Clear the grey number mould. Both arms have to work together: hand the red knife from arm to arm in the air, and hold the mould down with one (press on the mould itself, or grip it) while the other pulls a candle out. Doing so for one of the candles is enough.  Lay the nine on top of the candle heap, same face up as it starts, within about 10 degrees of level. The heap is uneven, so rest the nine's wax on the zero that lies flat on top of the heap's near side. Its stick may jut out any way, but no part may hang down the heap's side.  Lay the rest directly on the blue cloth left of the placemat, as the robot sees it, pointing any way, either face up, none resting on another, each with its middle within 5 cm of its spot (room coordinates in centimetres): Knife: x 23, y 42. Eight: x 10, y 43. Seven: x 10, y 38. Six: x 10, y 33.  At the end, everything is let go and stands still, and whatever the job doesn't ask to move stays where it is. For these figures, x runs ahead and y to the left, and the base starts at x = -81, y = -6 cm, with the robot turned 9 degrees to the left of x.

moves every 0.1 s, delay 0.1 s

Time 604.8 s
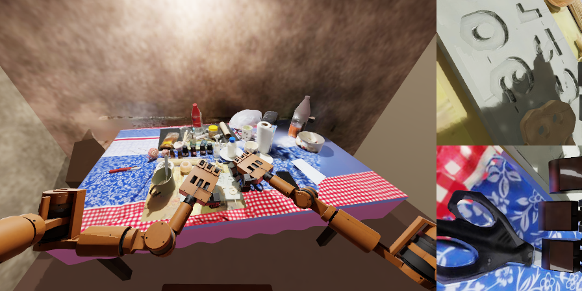C535 R531651380501599487480488403042e635619285 L492648363488599507459488590090e390607299 E500536

L505500500
L505500500
L503498500
L501495501
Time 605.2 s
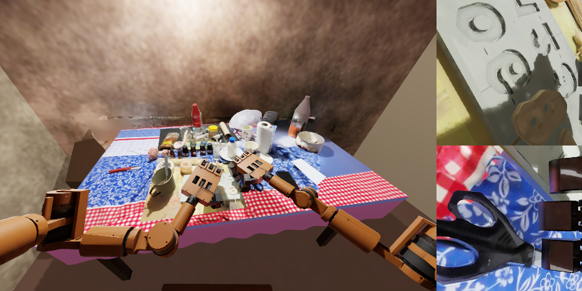C535 R531651380501599487480488403042e635619285 L494648363487599507459488590090e392608299 E500536

L499496501
L499497501
L500493501
L500488500
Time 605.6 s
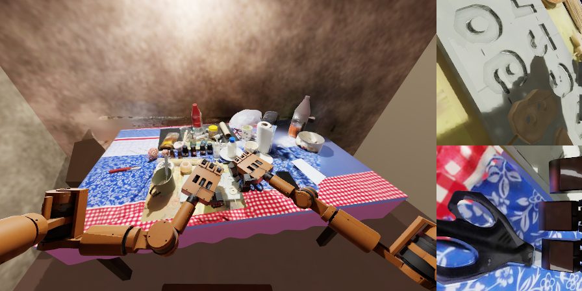C535 R531651380501599487480488403042e635619285 L494647363487599507459488590090e392607300 E500536

L500486500
L500486500
L500492500
hold
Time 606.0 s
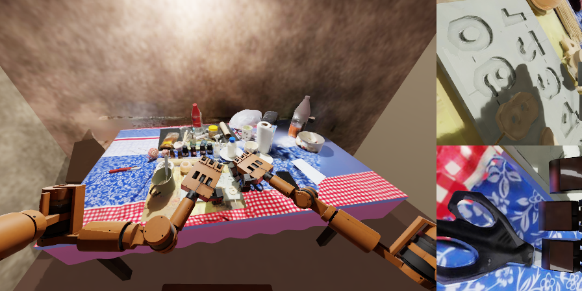C535 R531651380501599487480488403042e635619285 L494641363488599507459488591090e391605301 E500536

hold
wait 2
L495502504498501500486
L491504507495503501486
L489504507494504501500
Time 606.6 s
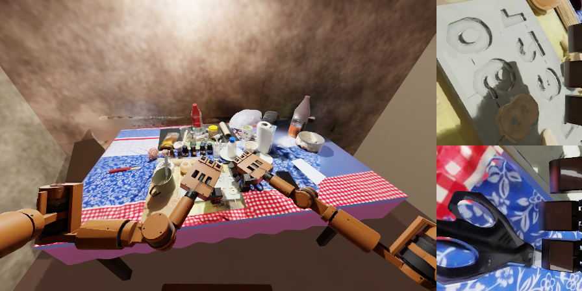C535 R531651380501599487480487403042e635619285 L493642364487599505460490591075e389603302 E500536

L488504508495504501500
L493502505497502501500
L494504504
L493509505
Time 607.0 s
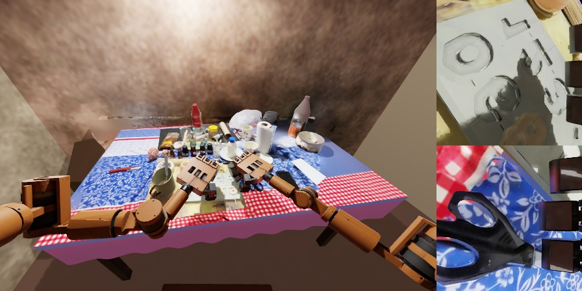C535 R531651380501599487480487403042e635619285 L489643366486599500464495593076e383599303 E500536

Re497503498 L495507503
Re497503498 L498507501
R498500498 L500510500e501510494
L500509500e500509494
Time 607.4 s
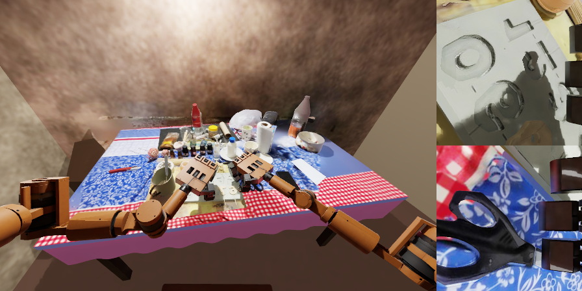C535 R531652380501599487480487403043e634619284 L487645368486599500464495593076e382599303 E500536

L500508499
L501504501
L501502501
L502501501501500500494
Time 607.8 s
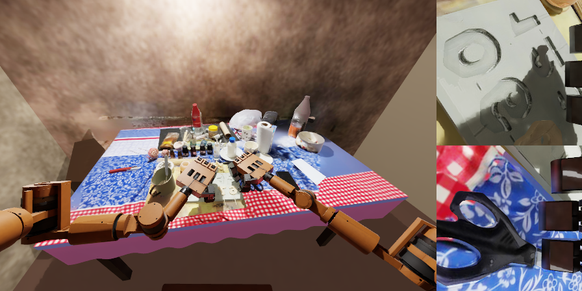C535 R531652380500599486480487403042e634620284 L487649368486599500464495593076e383602301 E500536

L502501501501500500494
L501501501500500500495
L500501500500500500493
L500501499500500500495
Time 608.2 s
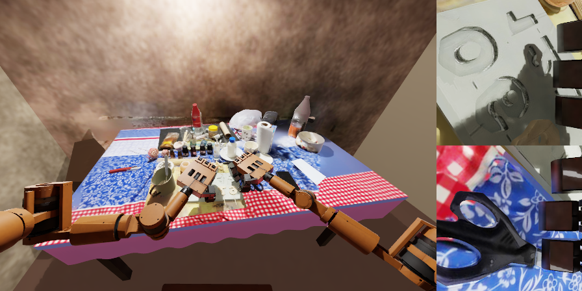C535 R531652380500599486480487403042e634620284 L488649369486599501464494593062e383603301 E500536

L500501500500500500494
L500501500500500500496
L500500500500500500494
hold
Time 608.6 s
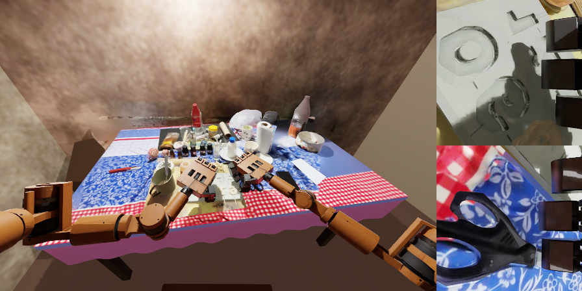C535 R531652380500599486480487403042e634620284 L488649369486599501464494593049e383603301 E500536

hold
L499499500
L499497501
L500494501
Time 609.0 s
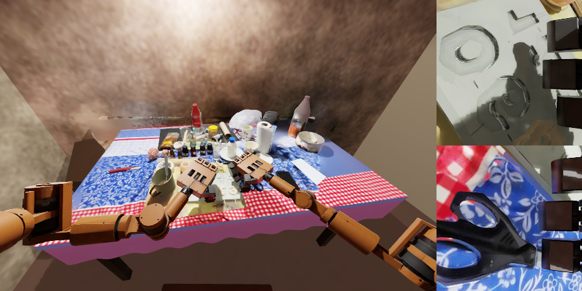C535 R531652380500599486480487403042e634620284 L488649369486599501464494593049e383603301 E500536

L500491500
L500487500
L500486500
L500487500
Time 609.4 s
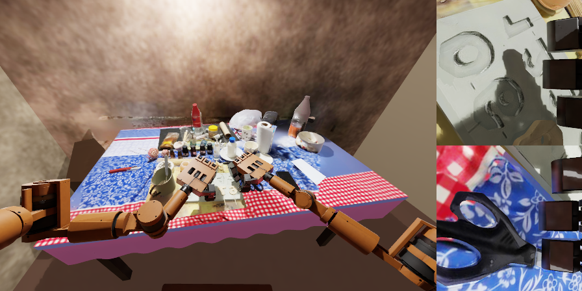C535 R531652380500599486480487403042e634620284 L488645368486599500464494593049e383601302 E500536

L500489500
L500491500
R499495499 L500492500
R498489498 L500493501
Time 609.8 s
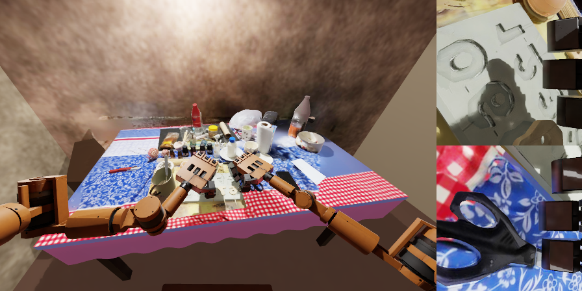C535 R532652380501599486480487403043e633620283 L488641368486599500464495593049e382599303 E500536

R497490497 L500494501
R498493498e498501500 L499496500e499505497
R499495499e502497503 Le499507495
R501494502 L500499500
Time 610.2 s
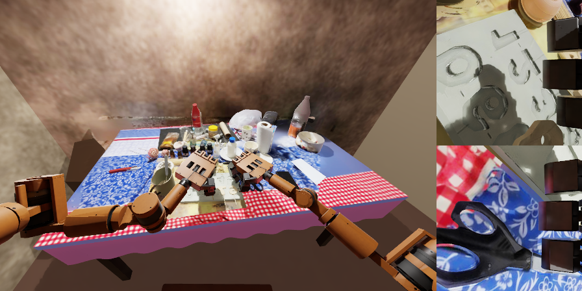C535 R530649378501599485480486403043e630624280 L488638369486599501464494593049e382598304 E500536

R500494501
R499495500 L500499500
R500496500 L500499500
R499496500 L500499500
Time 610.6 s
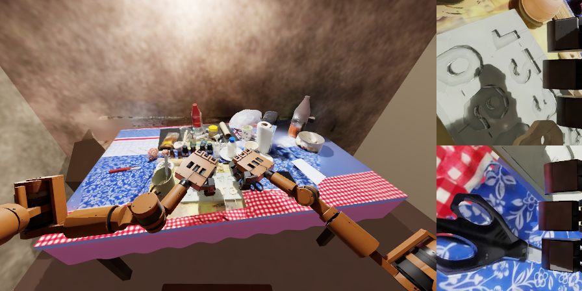C535 R532647379502599487479487403043e629624280 L488638368486599500464494593049e382599303 E500536

R499496500 L500499500
R499496500 L500499500
R500497500 L500498500
R500497499 Le500505497
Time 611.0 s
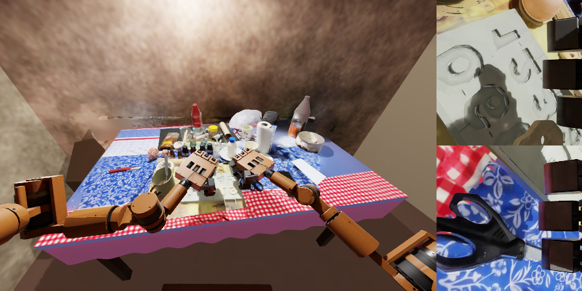C535 R532646380502599487479487403043e629624280 L488638368486599500464495593049e382599303 E500536

R499497499 Le500505497
R499497500 L500499500
R499496500
R499496500 L500499500
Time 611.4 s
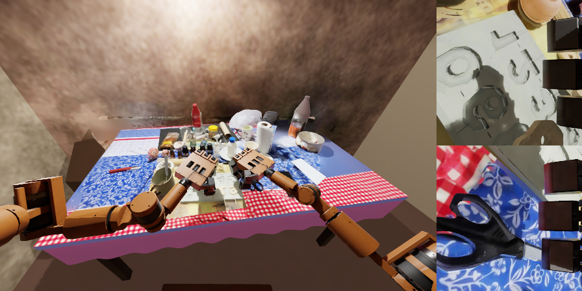C535 R532645379502599487479487403043e628625280 L488637369486599500464494593049e382600303 E500536

R499497500
R500497500 L500499500
R500496500
R499497500
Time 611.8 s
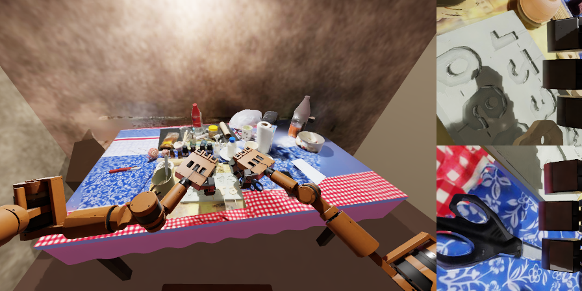C535 R532644379502599487479487403043e628625280 L488637368486599500464494593049e382600303 E500536

hold
hold
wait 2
L500498501e500500500
L498497505499500498500e496502498
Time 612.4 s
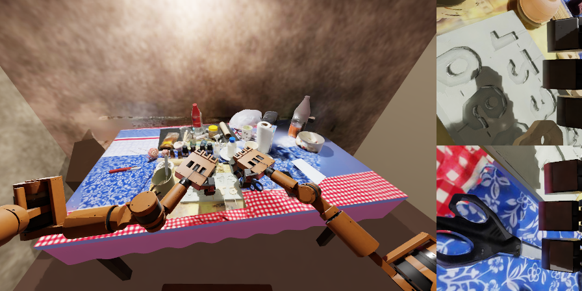C535 R532643379502599487479487403043e628625280 L488637368486599500464494593049e382600303 E500536

L496494509499501496500e492504495
L493492514500502496500e487505492
L489489519500502495500e484506490
L484484523500503494500e481507488
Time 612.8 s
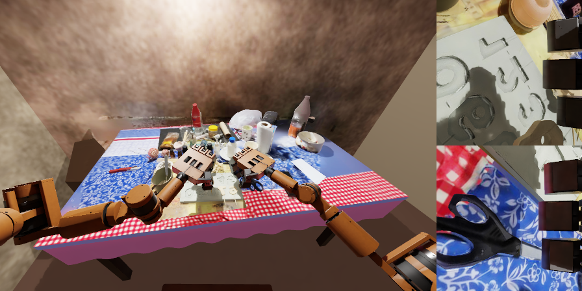C535 R531643379502599487479487403043e628625280 L486633374491600500465497594049e377601300 E500536

L478481525502503493500e478507485
L471478527503503493500e476506484
L465475527504504495500e474505482
L459472525506504496500e474503481
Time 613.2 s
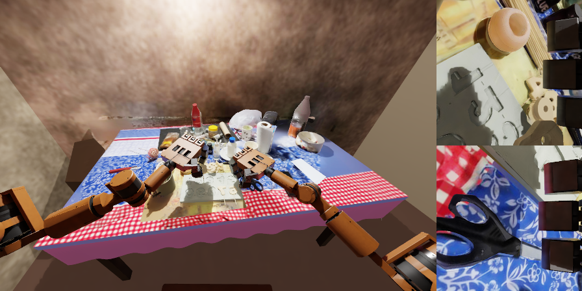C535 R531643379502599487479487403043e628625280 L477626383501600502469498595049e369604295 E500536

L455470522507505496500e473502480
L451469519509505498500e473500481
L450468514510505500500e474498481
L450469509510505502500e475496482
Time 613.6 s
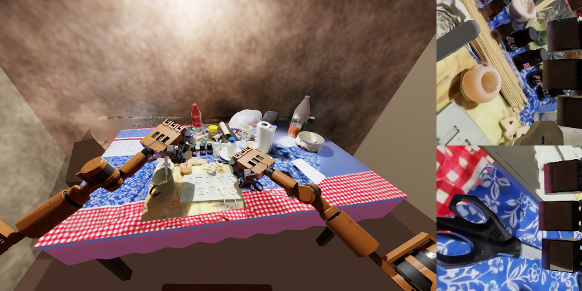C535 R531643379502599487479487403043e628625280 L456610394507599515476487596049e357604286 E500536

L453470504509505503500e477495483
L455473500510505505500e478493484
L462476496509505505500e481493486
L471478492506505503500e484493488
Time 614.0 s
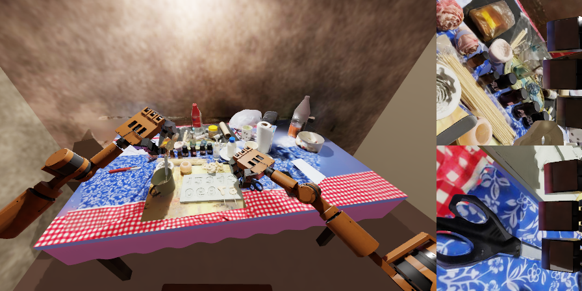C535 R531643379502599487479487403043e628625280 L436597396503595530485471595049e348602279 E500536

L475483494506503505500e487493491
L483489495504503504500e491495493
L490494497502502502500e495497496
L496498499e498499498
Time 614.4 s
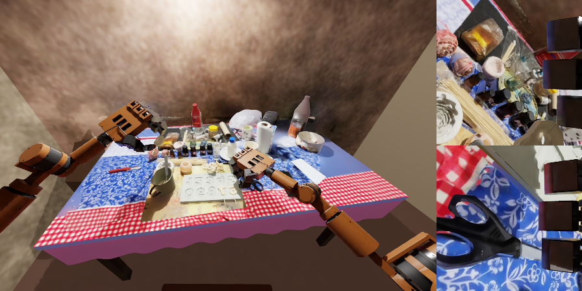C535 R531643379502599487479487403043e628625280 L427590393500593536491464593049e343600275 E500536

hold
hold
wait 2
L491509502499499501500e498500497
L465536505494497503500e493501488
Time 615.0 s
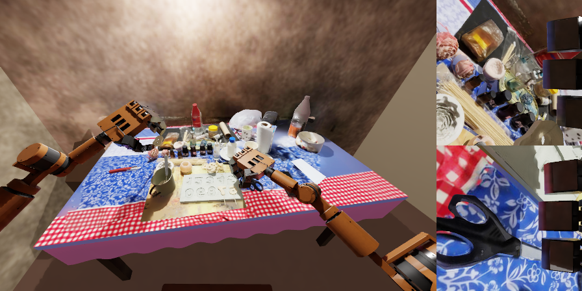C535 R531643379502599487479487403043e628625280 L426591393500593536492464593049e342599274 E500536

L433566505488494505500e487500478
L407586497485492507500e482497471
L393594484483492508500e481494468
L393585471483493507500e482491470
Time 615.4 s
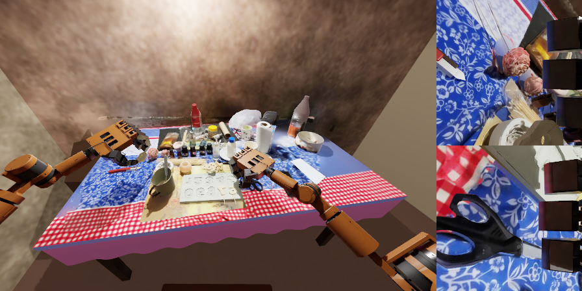C535 R531643379502599487479487403043e628625280 L394620393489598519485480597049e336598265 E500536

L401571464485493507500e484489473
L424549466489495505500e487489480
L454529477493498503500e493492489
L483510491e497497497
